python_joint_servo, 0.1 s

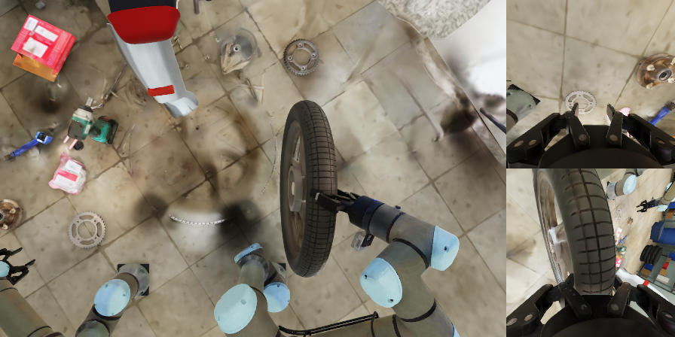R joints 34 -96 64 -38 -53 -55, 415 -399 565, 34 57 -75, 0 80 61, 82. L joints 152 -97 120 -106 -113 109, 149 651 178, 29 -28 -91, 69 72 0, 64. Camera 449 -196 1374, 3 -2 -100, 0 -100 2
right.servo_j([0.590, -1.674, 1.113, -0.663, -0.933, -0.966])
right.gripper.move(0.082)
left.servo_j([2.658, -1.691, 2.099, -1.857, -1.975, 1.894])
left.gripper.move(0.064)

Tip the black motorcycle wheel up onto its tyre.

right.servo_j([0.581, -1.667, 1.108, -0.652, -0.930, -0.978])
right.gripper.move(0.060)
